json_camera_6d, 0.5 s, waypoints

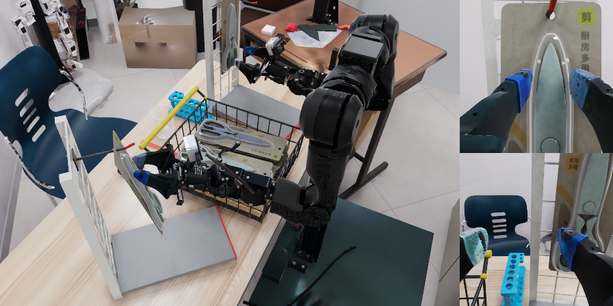R 36 -294 1228, -86 -45 23, 50 -65 58, 61. L -188 28 821, -87 -16 -46, -23 -70 67, 33. Camera 965, 0 -69 -72
{"right": {"position": [0.036, -0.294, 1.228], "rotation": [0.108, -0.612, -0.783, 0.496, -0.650, 0.577], "gripper": 0.061}, "left": {"position": [-0.188, 0.028, 0.821], "rotation": [0.433, -0.693, -0.577, -0.229, -0.704, 0.673], "gripper": 0.033}}

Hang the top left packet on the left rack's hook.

{"right": {"position": [0.035, -0.226, 1.213], "rotation": [-0.156, -0.709, -0.688, 0.446, -0.672, 0.591], "gripper": 0.061}, "left": {"position": [-0.229, 0.039, 0.814], "rotation": [0.533, -0.691, -0.489, -0.291, -0.692, 0.661], "gripper": 0.014}}
